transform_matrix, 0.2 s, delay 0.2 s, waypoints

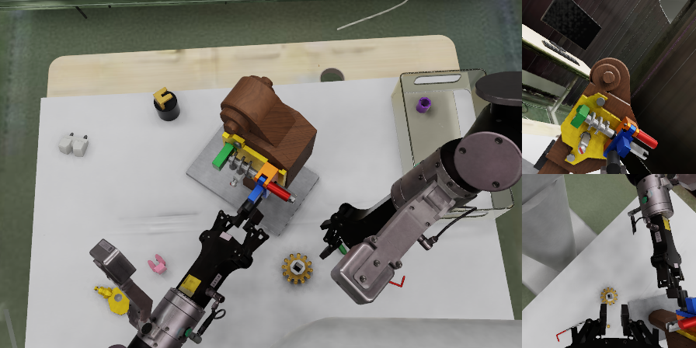R 236 -33 275, -24 49 -84, 72 67 18, 17. L 308 76 206, 81 -59 0, -47 -64 61, 16. Camera 112 64 964, 32 -1 -95, -3 -100 0
right matrix: -0.650 0.720 -0.244 0.236 0.556 0.669 0.492 -0.033 0.518 0.184 -0.835 0.275; gripper: 0.017
left matrix: 0.358 -0.469 0.808 0.308 0.493 -0.639 -0.590 0.076 0.793 0.609 0.003 0.206; gripper: 0.016

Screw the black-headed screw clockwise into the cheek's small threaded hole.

right matrix: -0.655 0.714 -0.248 0.236 0.552 0.675 0.489 -0.033 0.516 0.183 -0.836 0.275
left matrix: 0.278 -0.521 0.807 0.308 0.390 -0.707 -0.591 0.076 0.878 0.479 0.006 0.206; gripper: 0.000
